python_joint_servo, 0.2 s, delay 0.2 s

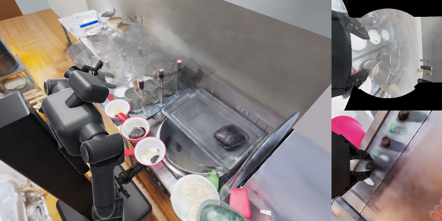R joints 22 -25 56 -71 -152 20 79, 184 -126 -90, 100 4 3, -1 82 -57, 36. L joints 22 23 44 -134 2 54 -64, 373 429 144, 75 -32 -57, -40 -92 -1, 108. Camera -37 -647 1078, 42 51 -76, 77 -64 0
right.servo_j([0.384, -0.439, 0.978, -1.241, -2.658, 0.349, 1.386])
right.gripper.move(0.036)
left.servo_j([0.379, 0.408, 0.766, -2.330, 0.037, 0.940, -1.118])
left.gripper.move(0.108)

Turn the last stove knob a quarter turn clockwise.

right.servo_j([0.298, -0.389, 1.027, -1.035, -2.738, 0.774, 1.428])
right.gripper.move(0.020)
